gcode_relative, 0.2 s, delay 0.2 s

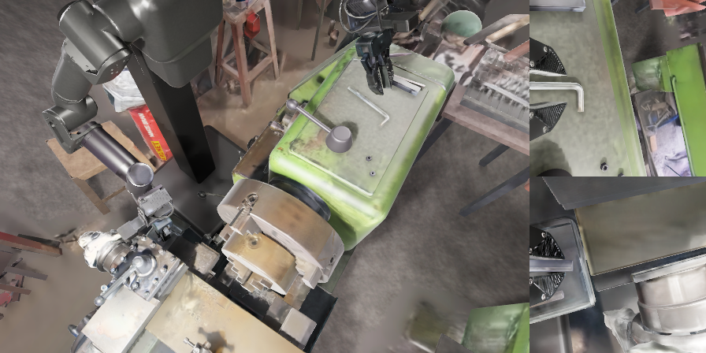R 169 -425 -330, -3 -20 -98, -99 11 0, 14. L 504 289 100, 57 -7 -82, -12 -99 0, 31. Camera 661 -423 833, -28 33 -90, 76 65 0

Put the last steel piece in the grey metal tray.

T1 G91 G1 X-0.2 Y0.3 Z-0.1 A0.0 B0.0 C0.0 S28.3
T2 G91 G1 X0.0 Y0.0 Z0.0 A0.0 B0.0 C0.0 S32.1
